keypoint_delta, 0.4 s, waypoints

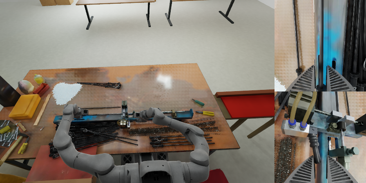R -35 1184 659, -44 85 30, -4 -35 94, 28. L -573 1177 702, -16 92 36, 2 37 -93, 26. Camera 1295, -2 76 65, 100 2 0

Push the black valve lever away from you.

R505489494500502493499500502 L501489495499502495498498503
